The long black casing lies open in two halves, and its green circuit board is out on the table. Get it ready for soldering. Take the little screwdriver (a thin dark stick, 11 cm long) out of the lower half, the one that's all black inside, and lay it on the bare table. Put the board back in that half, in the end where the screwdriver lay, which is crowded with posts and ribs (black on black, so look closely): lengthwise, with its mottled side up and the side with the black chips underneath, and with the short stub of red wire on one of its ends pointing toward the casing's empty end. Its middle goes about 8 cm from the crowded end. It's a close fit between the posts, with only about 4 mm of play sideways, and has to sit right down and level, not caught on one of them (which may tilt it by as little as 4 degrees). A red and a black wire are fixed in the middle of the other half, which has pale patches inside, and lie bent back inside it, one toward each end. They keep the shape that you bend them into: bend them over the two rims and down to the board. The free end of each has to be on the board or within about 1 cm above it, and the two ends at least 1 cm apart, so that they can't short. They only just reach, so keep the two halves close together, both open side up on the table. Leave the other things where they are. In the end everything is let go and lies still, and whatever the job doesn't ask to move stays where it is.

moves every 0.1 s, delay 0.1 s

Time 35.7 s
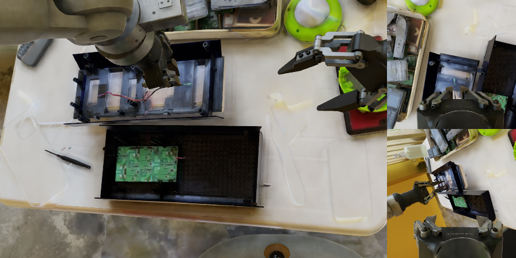C569 R484660305413549494547581466084e556542275 L434688324497600498516498401016e388539297

L500502502
hold
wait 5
L500507500
L499513500500499500500
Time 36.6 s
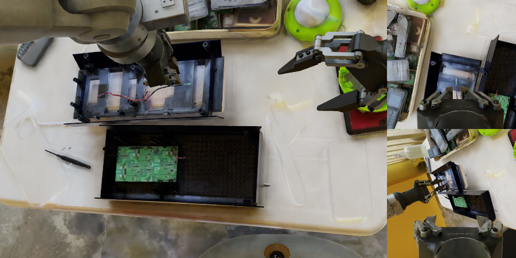C569 R484660305413549494547581466084e556542275 L434690325496600498516499401016e389540298

L500511499
L501508500500499500500
L501508501
L501508500
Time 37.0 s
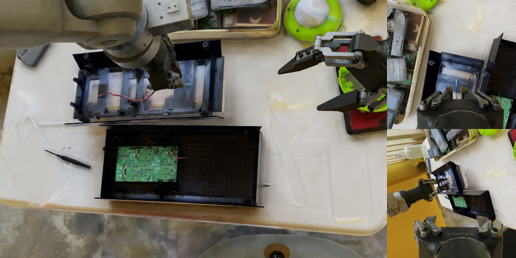C569 R484660305413549494547581466084e556542275 L433694325496600498518499402016e390543299

L501506501500499500500
L501503501
L500504501
L500505501
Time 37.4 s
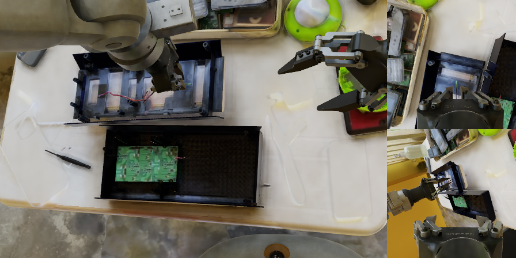C569 R484660305413549494547581466084e556542275 L433696325496600498519498402016e390545300

L501506500
L501504501
L501502500
hold
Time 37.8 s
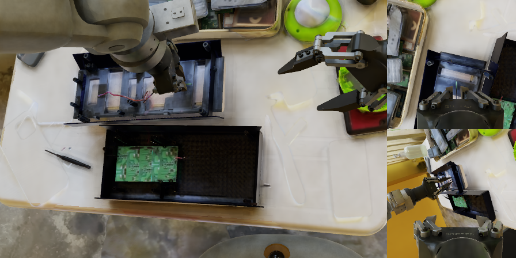C569 R484660305413549494547581466084e556542275 L433698325496600498519498402016e391546301

L500501501500500500483
L500501501500500500483
L501501500500500500491
hold
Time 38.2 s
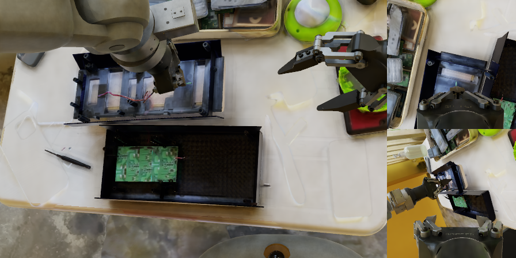C569 R484660305413549494547581466084e556542275 L433698325496600498519498402001e391546301

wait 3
L500492497501507501499
L499484494502513502499
L497481490503517502499
L495484487503519503499
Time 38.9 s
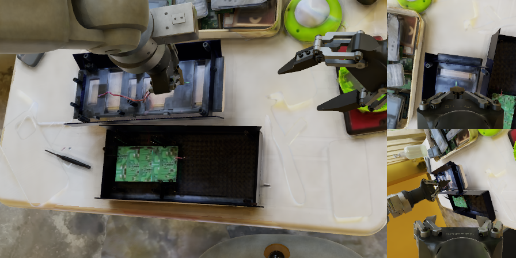C569 R484660305413549494547581466084e556542275 L434693324494600502503502400001e392542298

L493488484502519504499
L493491484502519504499e495490494
L491493485502519504499e491493496
L493494483502519503499
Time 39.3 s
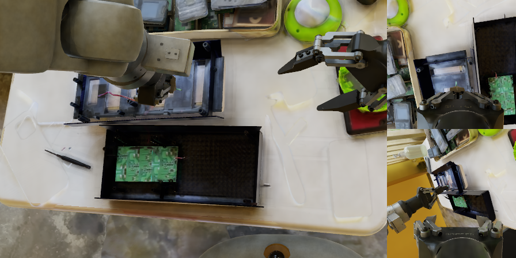C569 R484660305413549494547581466084e556542275 L432689320490599508477506403001e393536295

L493494484502519503499
L491495485502519503499
L491496486503519504499e492496497
L491497486503519504499e489499499
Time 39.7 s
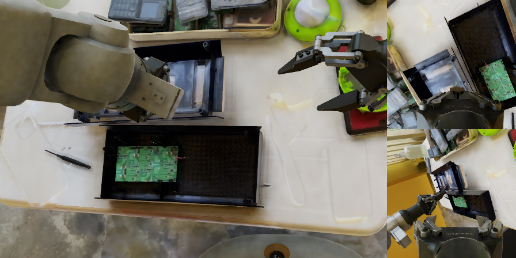C569 R484660305413549494547581466084e556542275 L430686315489598517447509416001e394532292

L492500483501518503499
L490500484502519503499
L489500487503519503499e495499499
L488501486502519504499e490502501
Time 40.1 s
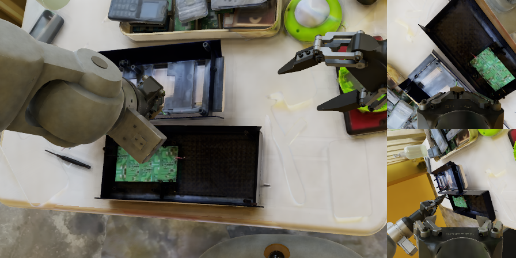C569 R484660305413549494547581466084e556542275 L428686311491597523428510431001e393531292

L489502485502518504499
L489503485502518504499
L488502487503519504499e496502501
L488502488503519504499e490505503
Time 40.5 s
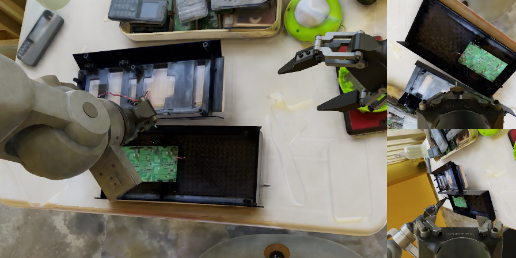C569 R484660305413549494547581466084e556542275 L425687306494595530411508455001e394531292

L488506485501518503499
L488507485502518503499
L486511486502518504499e500513509
L484515486502519504499e496520513
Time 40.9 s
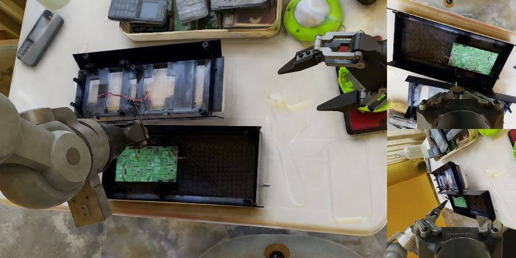C569 R484660305413549494547581466084e556542275 L422690301500593536401505486001e395534294

L484520490502515503499
L486521493501512503499
L490517496501509503499e494522512
L494513504501504501499e480520510
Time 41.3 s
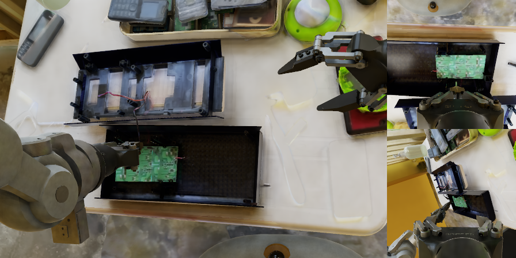C569 R484660305413549494547581466084e556542275 L417697297503593538400502505001e396541298

L497512505
L497510507
L498508505e480514505
L499505503e473514504
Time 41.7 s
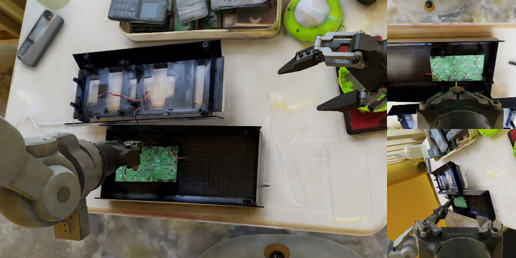C569 R484660305413549494547581466084e556542275 L416702299504592538400501507001e390548301

L499505502
L500505502
L500506503e481513502
L500506503e475515502
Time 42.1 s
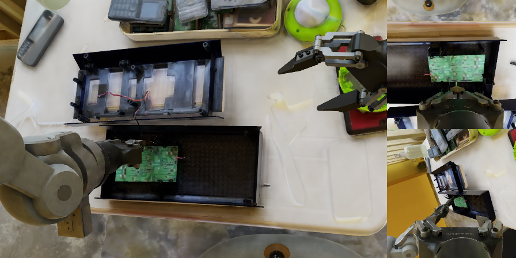C569 R484660305413549494547581466084e556542275 L416704300504592538400501507001e383552302

L499505502
L500502501
Le493504500
Le493503500
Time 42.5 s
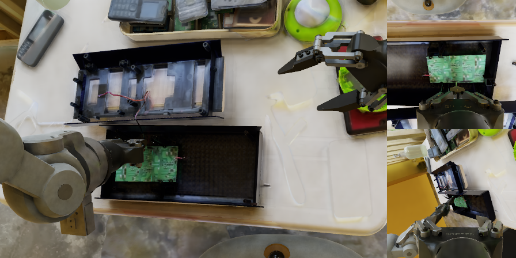C569 R484660305413549494547581466084e556542275 L416705300504592538400501507001e379555303

hold
hold
hold
hold
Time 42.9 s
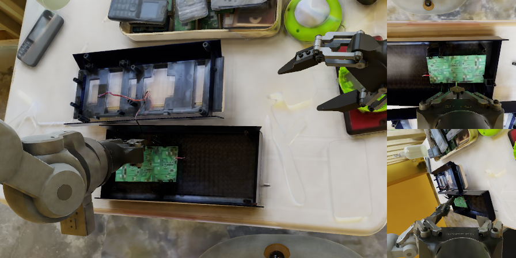C569 R484660305413549494547581466084e556542275 L416705300504592538400501506001e377555302

hold
L499499501500500500514
L500499500500500500511
L499490497501500500508e481499495
L499480493e474493491
L498468486498498499500
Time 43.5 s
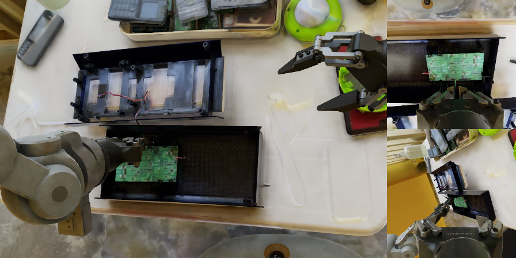C569 R484660305413549494547581466084e556542275 L415701300503592539400501506011e371553300

L498460485498497499500
L495466494497491497505
L492476500495486496505e449490470
L491483508495483495500e448499471
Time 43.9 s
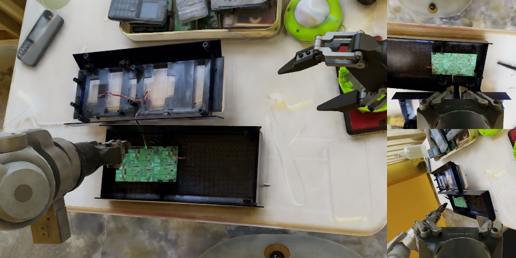C569 R484660305413549494547581466084e556542275 L413689297501594535400503496013e361544292

L492487510495483495500
L491489514495483495500
L491490515496483495500
L491492517496483496500
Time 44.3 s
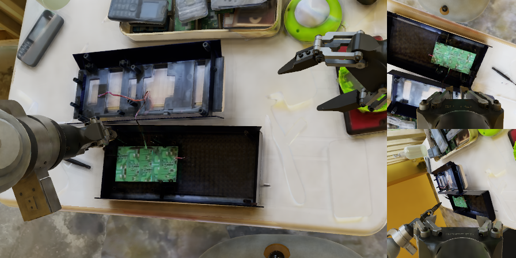C569 R484660305413549494547581466084e556542275 L408684301500596527406509467015e343545281

L492494516495483496500
L492495519496483495500e478512486
L491496519496483495500e479514487
L492499518495482496500
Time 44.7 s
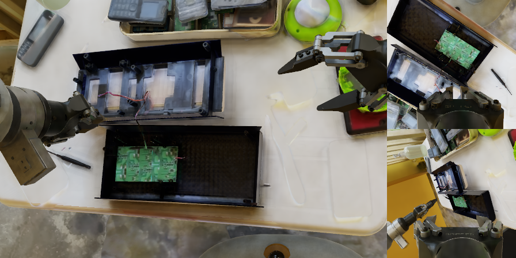C569 R484660305413549494547581466084e556542275 L405682307500598520416511447015e336547275

L492500519495482496500
L491501520495483496500
L491501519495483495500
L492501519495482495500e489515495
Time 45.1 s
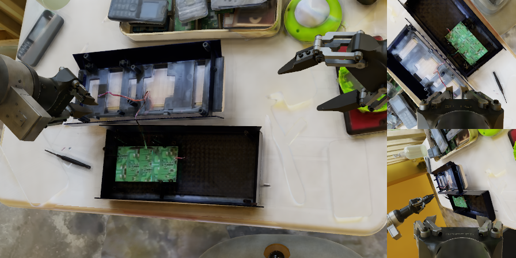C569 R484660305413549494547581466084e556542275 L400682315503599511435511424015e331552273

L491501519495482496500
L492503518495483496500
L492504516495483496500
L493507513495482496500
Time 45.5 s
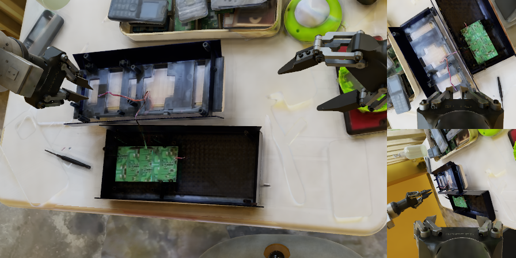C569 R484660305413549494547581466084e556542275 L398683320507600505454508411015e328557272

L494509511495482496500
L496511508496484496500
L497510507497487497500
L498508504497489497500
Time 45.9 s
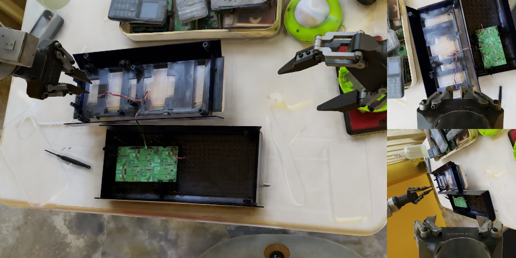C569 R484660305413549494547581466084e556542275 L395687324513599500479502402015e327561272

L498505504498494498500
L498505502499496499500
L501505501499495499500
L500506500498494499500
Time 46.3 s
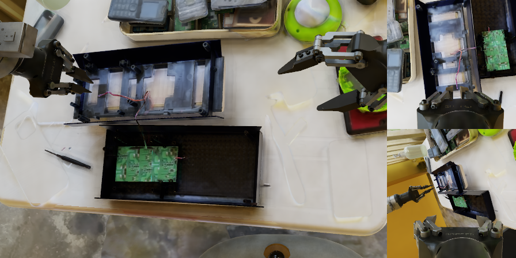C569 R484660305413549494547581466084e556542275 L395690324515599498487500401015e326564272

L500506501498494499500
L499506502499494499500
L499503501499497499500
hold
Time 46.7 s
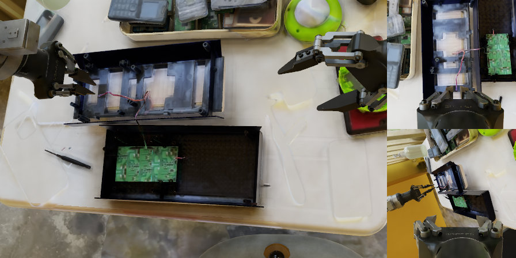C569 R484660305413549494547581466084e556542275 L394691325516599497494498400015e326565273

hold
hold
hold
L502507500
L502513500
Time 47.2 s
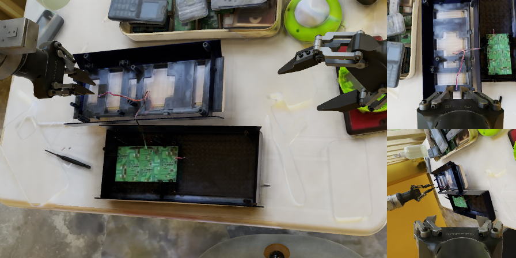C569 R484660305413549494547581466084e556542275 L394692325517599497494498400015e326565273

L501511499
L501509501
L501509501
L500509500
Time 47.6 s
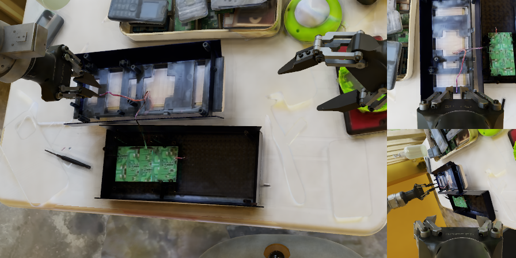C569 R484660305413549494547581466084e556542275 L395697325517599497494498400015e327567275

L501507500
L501504501
L500503501e504495504
L500505501e505495504
